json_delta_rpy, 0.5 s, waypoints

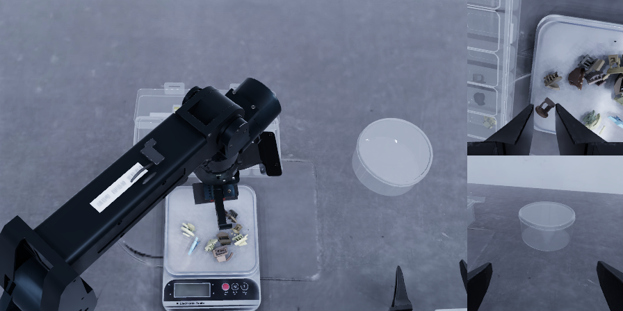R 238 -291 112, 97 8 -22, 9 -99 4, 88. L 372 23 100, 15 4 -99, -97 -18 -15, 16. Camera 8 14 892, 46 -3 -89, 2 -100 4

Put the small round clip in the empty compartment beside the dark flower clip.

{"left": {"position": {"x": 81.9, "y": -12.3, "z": -9.5}, "rotation": {"roll": 3.1, "pitch": -14.6, "yaw": -8.1}, "grip": 0.13}}
